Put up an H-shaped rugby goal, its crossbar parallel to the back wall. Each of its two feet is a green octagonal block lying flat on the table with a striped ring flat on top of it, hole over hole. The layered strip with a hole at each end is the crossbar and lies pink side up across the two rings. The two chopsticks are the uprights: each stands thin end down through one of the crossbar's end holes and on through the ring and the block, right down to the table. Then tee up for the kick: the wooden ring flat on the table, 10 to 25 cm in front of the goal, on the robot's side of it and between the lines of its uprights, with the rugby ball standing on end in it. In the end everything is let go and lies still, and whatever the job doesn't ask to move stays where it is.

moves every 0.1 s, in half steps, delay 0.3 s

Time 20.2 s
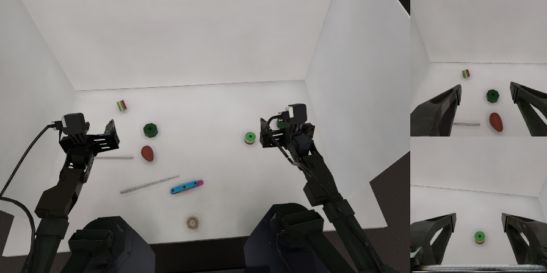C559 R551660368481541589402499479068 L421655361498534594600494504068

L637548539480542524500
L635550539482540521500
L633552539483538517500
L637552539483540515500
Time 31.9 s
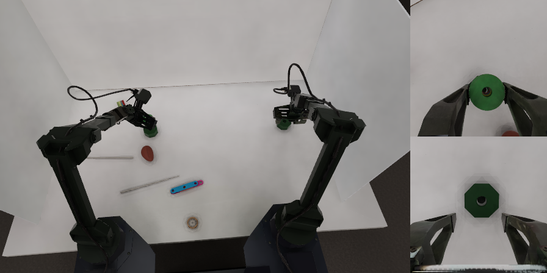C559 R585726407500597522400499502068 L439718406523585548589501454044

R501478510 L493524485494498502490
R501482508 L493520485
R502488504 L493520485494498500490
R502494502 L493520485494498500490
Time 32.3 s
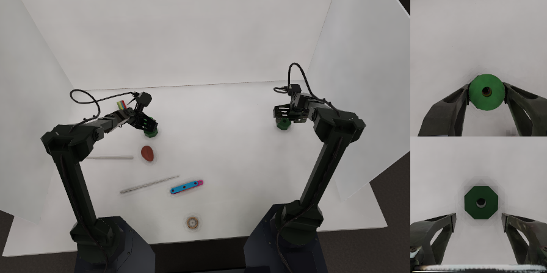C559 R585726408500597523400499503068 L439723406523585548589501455044

R502496502 L493520485494498500490
L495516488
L495508494
L496504498
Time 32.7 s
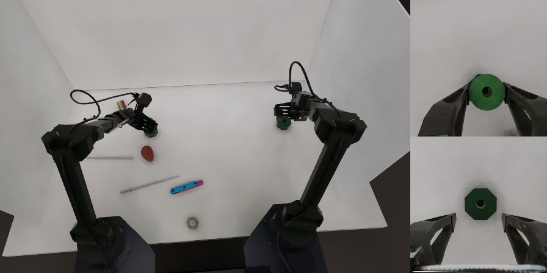C559 R586723409500597525400499503068 L439724405523585547589501455044

L496502500
hold
hold
hold
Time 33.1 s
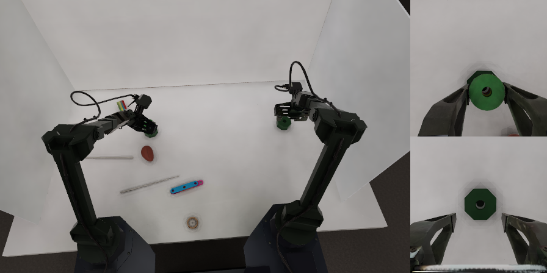C559 R586723409500597525400499503068 L438725404522586546590500455044

R498504500 L500502500
R498510502 L500504500
R500522506 L500510500
R501532508 L498512502
R499548508 L498510502
R499558508 L498508502
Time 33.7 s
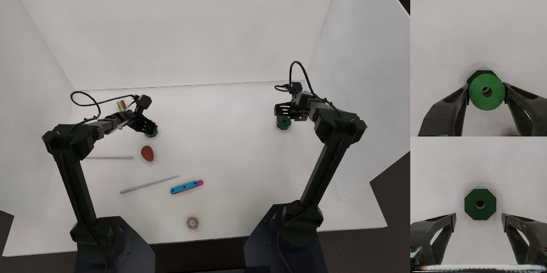C559 R586723409500597526400499503068 L438726404523586546589500455044

R499558508 L500504502
R498554506
R498544502
R498534500
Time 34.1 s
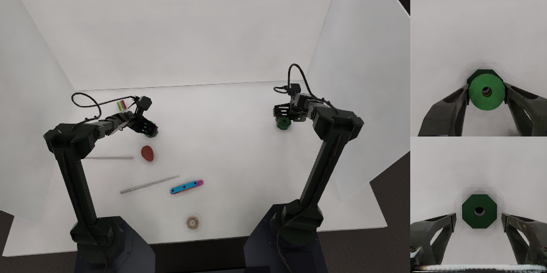C559 R586729412500596526400499503068 L438727404523586545589500455044

R498524498
R498520496
R498516494
R498516494
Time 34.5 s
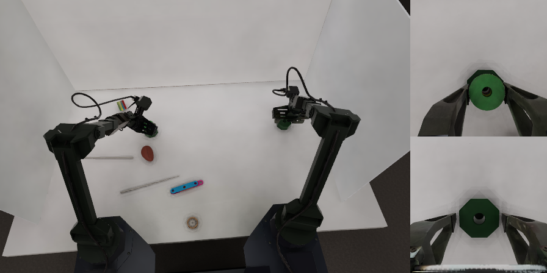C559 R586733413500596526400499503068 L438727404522586546590500456044

R496516496
R496516496
R498512496
R498508498
R498504498
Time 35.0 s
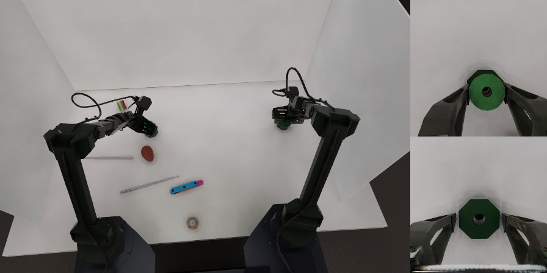C559 R586734413500597526400499503068 L438727404522586546590500456044

hold
hold
hold
R498500500500500498477 L500500500500500500520
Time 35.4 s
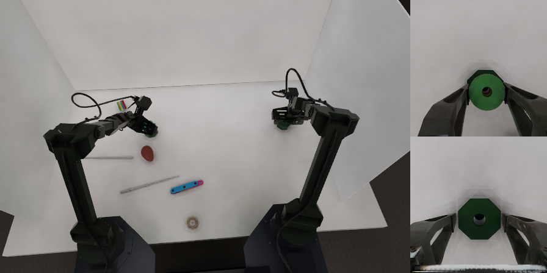C559 R586735412500597525400499503068 L438727404522586546590500456044

R498500500500500498477 L500500500500500500520
R498500500500500500487 L500498502500500500515
R496502498500500500488 L500494502
R498502498500500500488 L500496502
R496502498 L502494502
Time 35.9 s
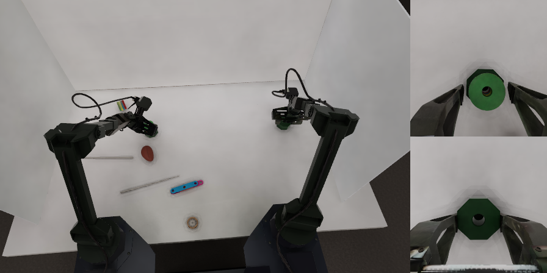C559 R587735413501597526400500503058 L438728404522586545590500456062

R496502496 L502496502
R498492496 L500488498
R500482496 L498478496
R494458498 L493452489
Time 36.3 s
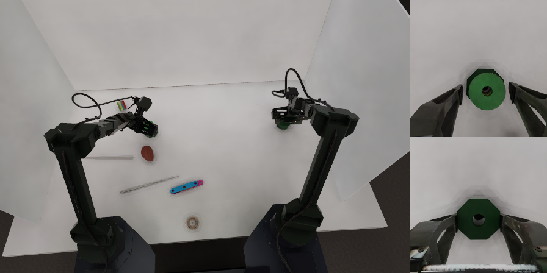C559 R586735413501597526400500503058 L438728404522586545590500455063

R488434499 L485430483
R458422503504492500490 L462424495502510500500
R430426500504486500490 L443428507502520500500
R390444497502478500490 L410450543506532498500
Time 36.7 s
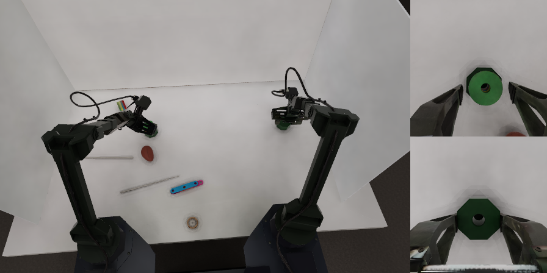C559 R586733412500597524400500503058 L437724403523587545590499456063

R364460493502474500490 L390462573512540495500
R350470492502470500490 L375490586517546491500
R346476491502470500490 L370504590521550488500
R348478492502472500490 L376516592529552488500
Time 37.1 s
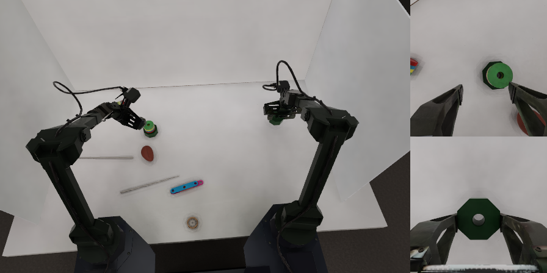C559 R572724411498597524400499494058 L426715405529586542582500442063

R348478494504472500490 L382522593537552489500
R348480500504472502490 L411528581535542491500
R346484499504472502490 L438528569531534492500
R346492499502472500490 L474520550521522494500
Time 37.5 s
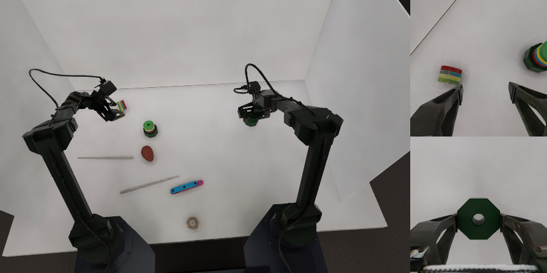C559 R548722409494597522402499478058 L406716419545580540563504422063

R346494497502472500490 L497512532512514497500
R346496497502472500490 L506496521508506499500
R344496497502472500490 L507490515506504500500
R344498499502472500490 L507486511
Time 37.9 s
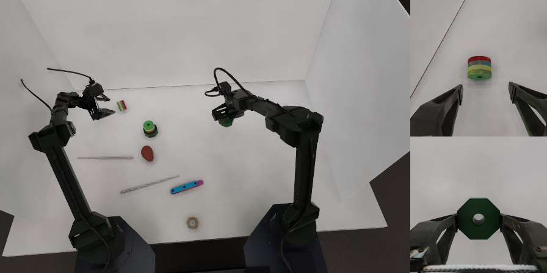C559 R518721407489597522409499459058 L393724430558570542544516412063

R344498499502472502490 L507484509
R352504498502474502490 L507486509
R362506499502474502490 L507486509
R396516502504480502490 L505486506
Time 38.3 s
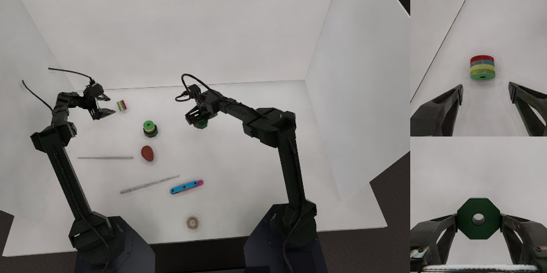C559 R490722405486597519417499444058 L392725432558570542544517412063

R424524502504486502490 L508492505
R459530507502494502490 L504494504
R483528513 L504496502
R493518513 L502496502
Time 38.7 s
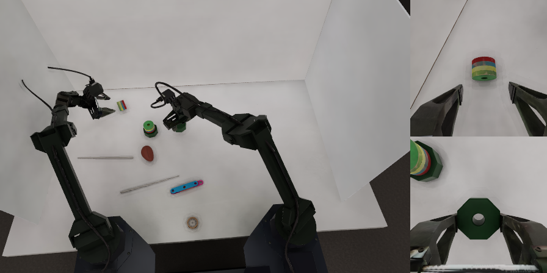C559 R469726404484597517426499433058 L392724432558569542543518412063

R493506513 L500496500
R493494513 L500496500
R495488514 L500496500
R495482516506500504490
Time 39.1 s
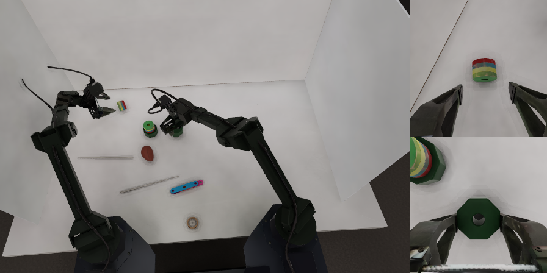C559 R466733403484597516427499432058 L393724432558569542543518411063

R495484514
R495484512
R497484510
R499484508
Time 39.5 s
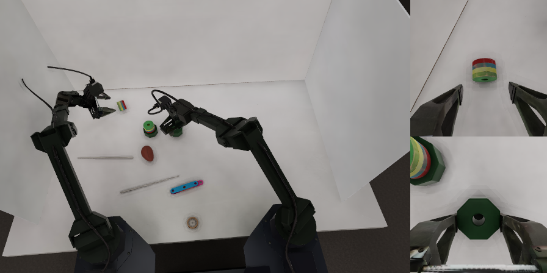C559 R466734403484597516427499432058 L393724432558569543543518411063

R499486508
R497486508
R498486506
R498486506
R498488506
R500490504
R500494504
R498496502
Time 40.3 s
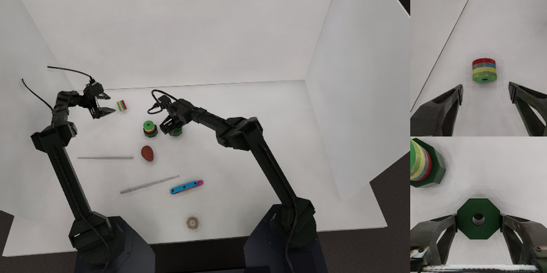C559 R465733404483597518427499432058 L393724432558569543543518411063

hold
hold
hold
hold
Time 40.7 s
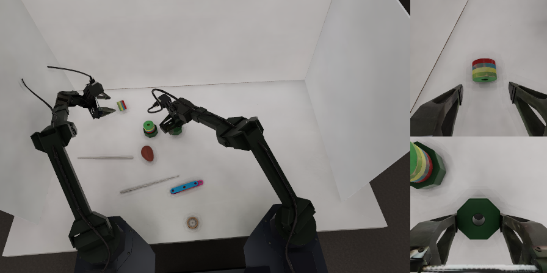C559 R465733405482597518427499432058 L393724432558569543543518411063

R500502500 L504504502
R502506498 L505504506
R502510498 L513516509
R504514498 L521524514
R506516498 L526534520
R508520495 L532546523
R509520493 L530550521
R507520491 L527548518
R509520491 L517540513
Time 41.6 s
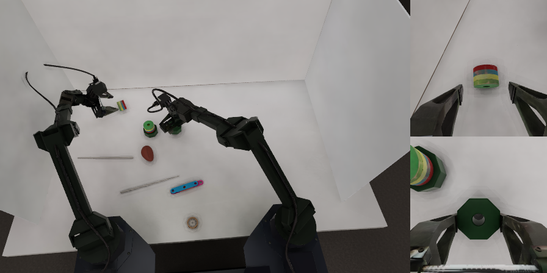C559 R464732405481596519427499432058 L395724434558569543542520411063

R509520491 L511532509
R509520491 L504526504
R507518493 L500520504
R504516494 L498520502
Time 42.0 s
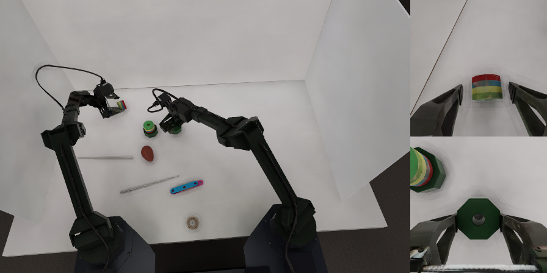C559 R465732406481596520427499432058 L401730437558569543541520411063

R502512494 L500520500
R502512496 L502520500
R502510494 L500520500
R502508498 L500514500
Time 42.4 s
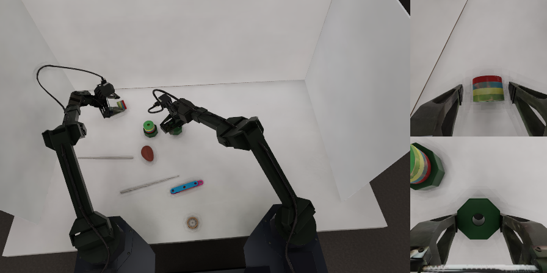C559 R465733405481596519427499432058 L401730438558569543542520411063

R500506498 L500508500
L500504500
hold
hold
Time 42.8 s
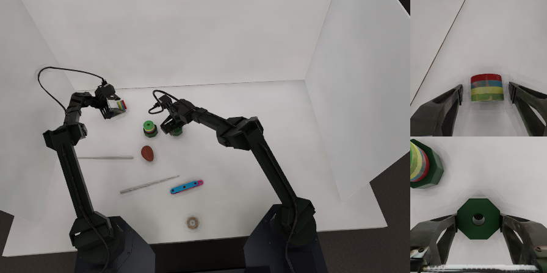C559 R465734405482597519427499432058 L401732438558569543542519411063

hold
R500500500500500500514 L500502500500500500468
R500500500500500500510 L500502500500500500468
R502500502500500500508 L500500500500500500481
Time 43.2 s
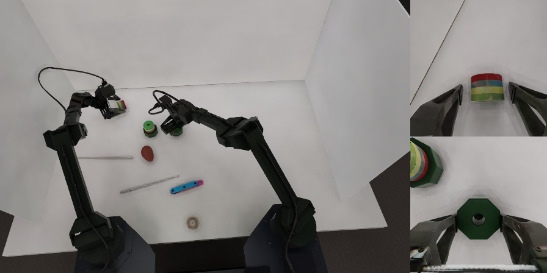C559 R466735405482597518427499432058 L401732438558569543542519411063

L500500500498502500488
L500500500498502500488
L500500500500500500488
R502490500 L500490500
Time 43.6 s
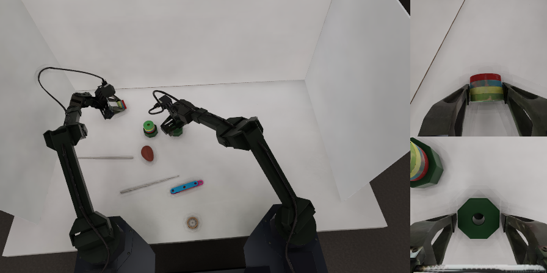C559 R466735405482597518427499432067 L401733438558569543543519411044

R500480498 L500482498
R505454492 L504456496496498498490
R507426491 L509432493492498495490
R507408468502488500500 L525418488479488488490
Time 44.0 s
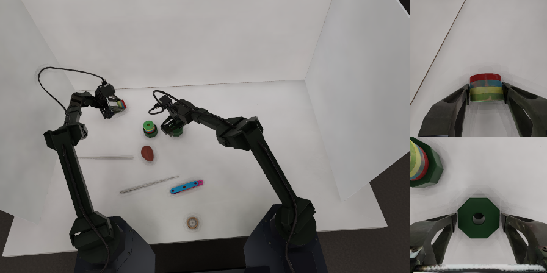C559 R466735404482597518427499432067 L401733438558569543543518411044

R508406447500476496500 L542416481467480481490
R506426402499456492478 L565434471450470476490
R501444370499442488478 L579450462438464471490
R499464345497432486487 L586460459430460470490
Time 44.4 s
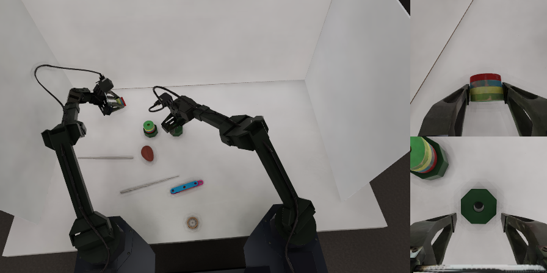C559 R468726401484597516430500429067 L403725437560570539549506413044

R499476335497428484500 L586466455426460472490
R506488334497426484500 L584468455426458478490
R509494336495426484500 L582470455425458482490
R511504342495428486500 L582472457425458488490
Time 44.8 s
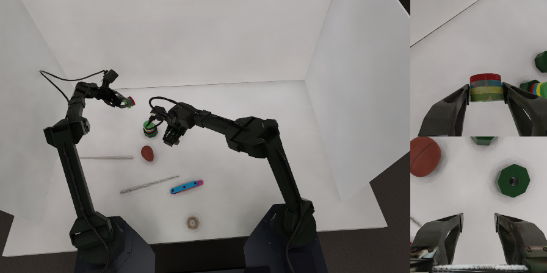C559 R470720383487599510454503411045 L414720431564571528565468431044

R511512346495430486500 L582474457422458492490
R510522372497442488500 L582476457422458496490
R508530396499454490500 L582476455422458500490
R507530438498472494500 L580478456423456506490
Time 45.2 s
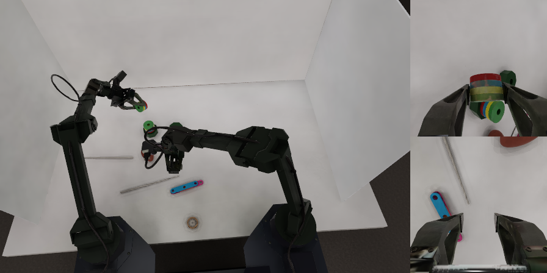C559 R471720352495600502505502400045 L431717423569572510573433485044

R507526466498486496500 L580480454423458508490
R509518487498494498500 L580482454425458514490
R511516491 L580484454424458518490
R511514493 L574490460430460520490
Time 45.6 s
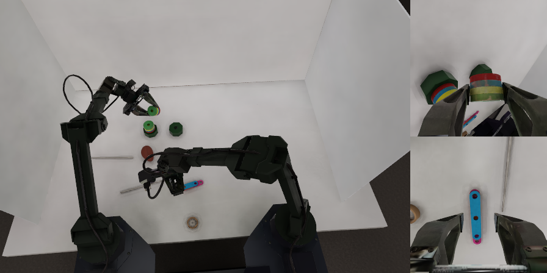C559 R471724336499600500530500405045 L446716416569572493568440542044

R509510493 L569496462434464523490
R511510493 L552512472452474518490
R508510495 L538532479465482515490
R504506496 L517546489481490509490
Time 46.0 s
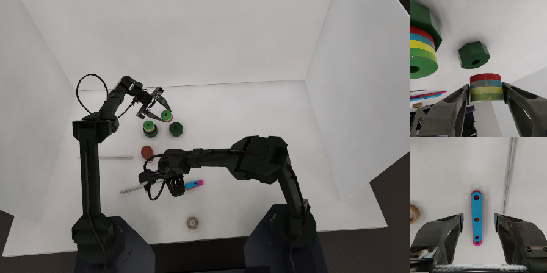C559 R471725336499600500531500405045 L461715408566572477553477581044

R502504498 L504548496492496505490
L496538500
L496528500
L496514502
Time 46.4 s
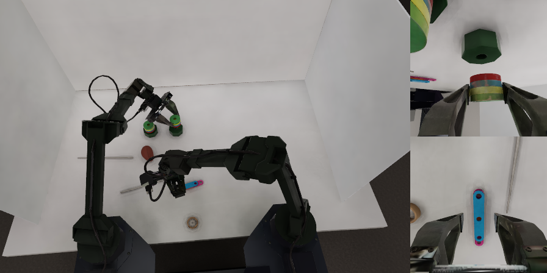C559 R472726335500600499531499405045 L468720404564571469545498589044

L496508502
L496506500
L496506500
L496504500
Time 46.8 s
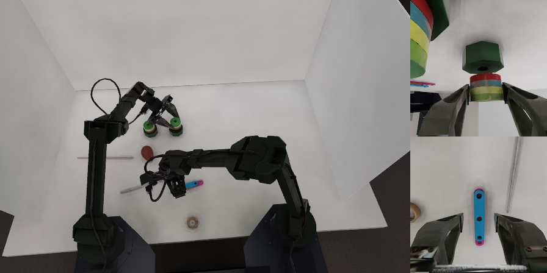C559 R472726335500600499531499405045 L468723405563571469544499590044

L496502500
hold
hold
hold
R498504500 L500502500
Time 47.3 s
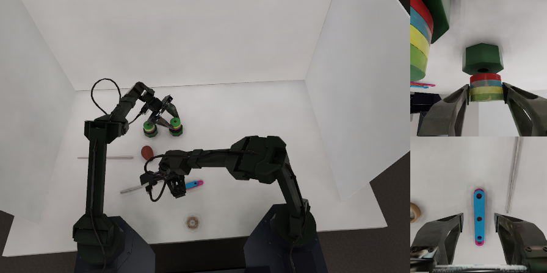C559 R472726335500600499531499405045 L467724405563571469545499590044

R498510500 L498506500
R498524500 L498510500498500498490
R498534500 L498514498
R500542498 L498512500
R502546498 L498508500
R502534498 L498504500
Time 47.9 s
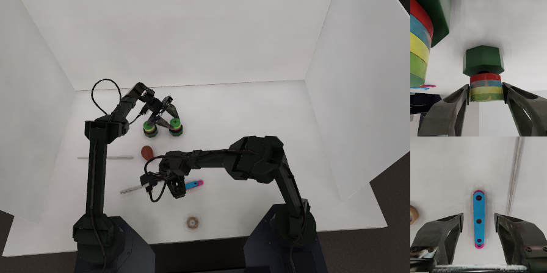C559 R472729335500600499532499405045 L467725404563571469545500589044

R502524500
R500512500
R502506500
hold
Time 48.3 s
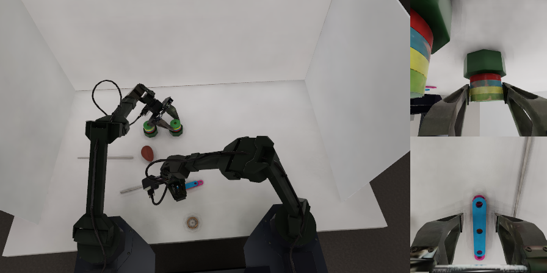C559 R472735335500600499532499405045 L467726404563571468545500589044

hold
hold
L496502500
L496502500
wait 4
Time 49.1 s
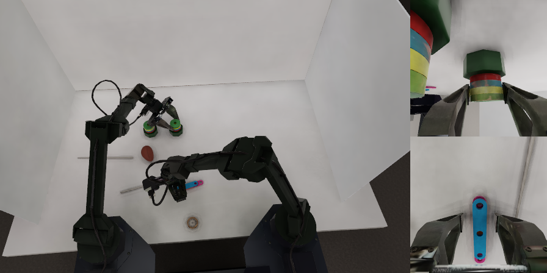C559 R472736335500600499532499405045 L467726404563571469545500589044

hold
R500500500502500500464 L502502498498500498521
R500500500500502500464 L502502498498500498521
R498498500500500500477 L500500500500500500514
R498498498500500500490
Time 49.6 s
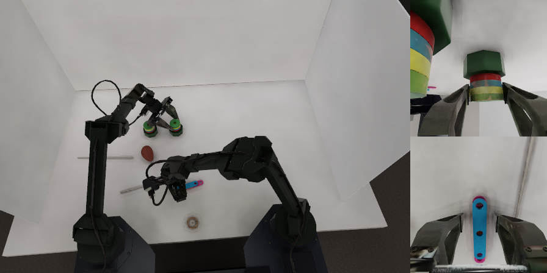C559 R472736335500600499532499405045 L467726405563571469545499589044

R498498500500500500490
R498498500500502500490
hold
R496490500 L496490502
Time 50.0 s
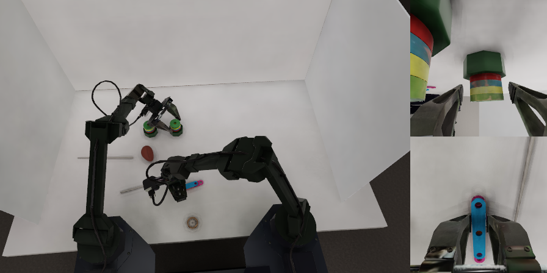C559 R473737335500600500532499405020 L467727404564570468545500589063

R498480500 L492482505
R496454506498500502490 L479460510
R493428509496500504490 L470438520502500498500
R491400535483504511490 L468420521513508491500
R493386558471510516490 L468408521521516484500
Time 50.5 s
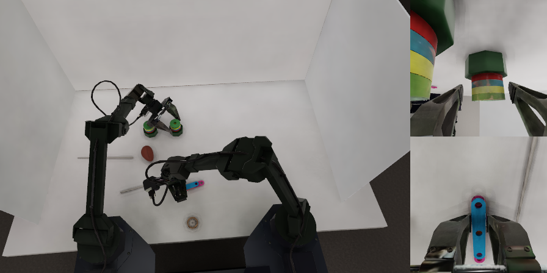C559 R473736334502600499531498405020 L466726404563570467545501589063

R499382592454518526490 L479412514539528469482
R501382608443520537490 L489420507550538458482
R502384621441522553490 L496430500556542450489
R500390622445524564490 L499438492558542449500
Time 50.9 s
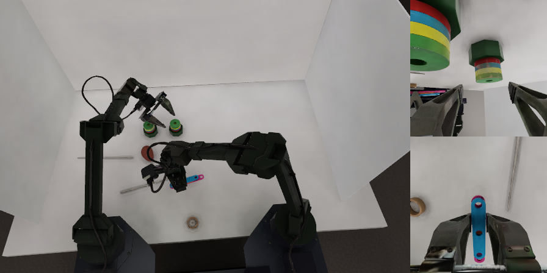C559 R473724337500599488532489406020 L461719405565568466549496587063

R499404616456524575490 L501442490565538447500
R499408612465526581490 L501444488567536447500
R499412608481530587490 L499444490570532448500
R499416606491534588490 L501446490572530450500
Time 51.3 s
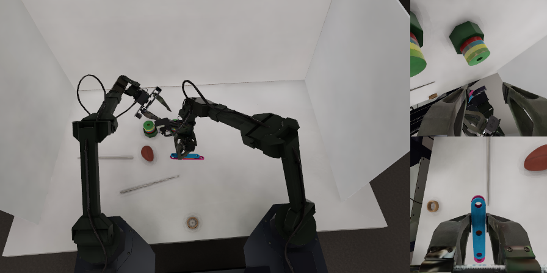C559 R475704358466583455528463411020 L459709405576557469562449559045

R500422602503540585490 L499446490574524452500
R504432597507544581490 L501446490576522452500
R503440591514546575490 L501448490580516452500
R501446586518548570490 L499452490582512455500
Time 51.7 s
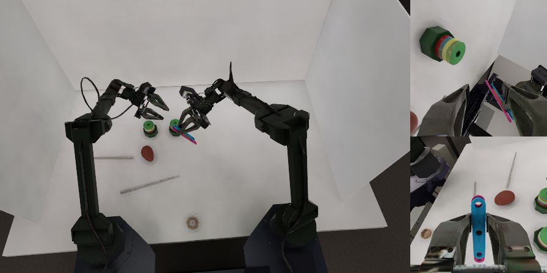C559 R474690376424549457532470410020 L459703402586543473548414516045

R492458568516540553490 L501452490582508458500
R486472551511532539490 L501454490583506461500
R483482531504518522490 L499456490585502463500
R483492513501510512490 L499458490587498463500
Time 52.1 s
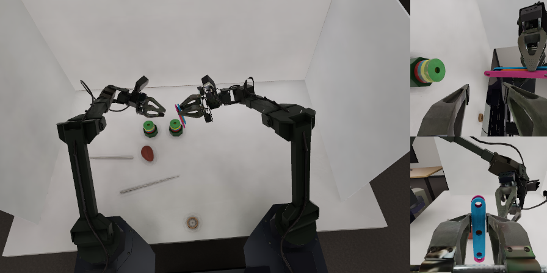C559 R474681390403516480519491402020 L459698400593531479524407472045

R486496503500502506490 L499460492587492467500
R494496502 L499462490587490471500
R500496502 L501464490584486477500
R500492504 L505468490580486478500
